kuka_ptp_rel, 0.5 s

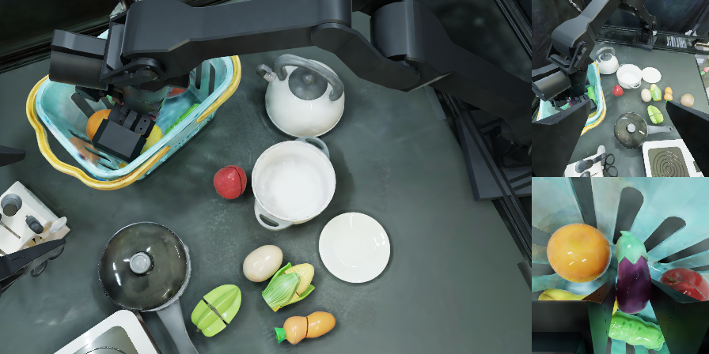R joints -9 147 131 -57 11 19, 253 32 41, 28 18 -94, 71 -70 8, 30. L joints 0 69 74 -44 1 -1, 56 124 309, 12 -76 -63, -99 -16 1, 86. Camera -115 -21 707, 29 -11 -95, -36 -93 0

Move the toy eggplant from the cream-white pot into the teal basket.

R: PTP_REL {A1 0.02, A2 0.00, A3 0.05, A4 -0.09, A5 -0.07, A6 -0.02}
R: GRIP(25.2)
